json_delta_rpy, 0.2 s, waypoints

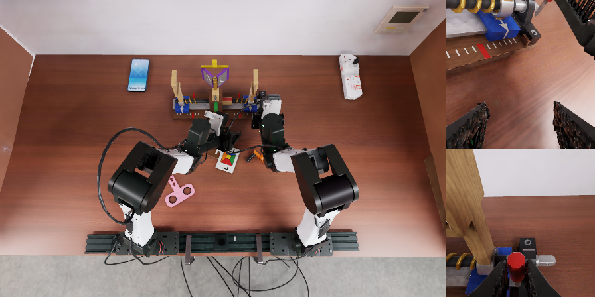R 471 -140 103, 95 3 -31, 3 -100 -3, 11. L 382 -31 56, 50 -73 -46, -55 -68 49, 51. Camera 38 5 903, 31 0 -95, 0 -100 0

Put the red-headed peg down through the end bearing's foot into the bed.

{"right": {"position": {"x": -6.2, "y": -9.5, "z": -19.2}, "rotation": {"roll": -1.6, "pitch": 1.9, "yaw": -0.5}, "grip": 0.00}, "left": {"rotation": {"roll": -0.1, "pitch": 0.0, "yaw": -0.1}, "grip": 0.59}}
